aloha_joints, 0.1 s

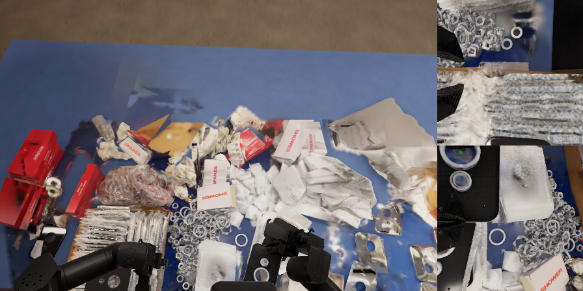R joints -7 -37 32 -136 48 69 92, 323 -146 271, 10 37 -93, 96 -28 -1, 2. L joints -82 79 -119 -124 -56 -29 -49, 261 298 187, 9 0 -100, 5 100 0, 34. Camera 67 52 1527, 49 1 -87, 4 -100 1
[-1.425, 1.383, -2.071, -2.165, -0.985, -0.500, -0.862, 0.36, -0.116, -0.640, 0.552, -2.375, 0.833, 1.213, 1.598, 0.02]

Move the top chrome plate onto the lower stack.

[-1.413, 1.365, -2.075, -2.175, -0.978, -0.474, -0.879, 0.32, -0.060, -0.713, 0.450, -2.394, 0.732, 1.156, 1.562, 0.00]
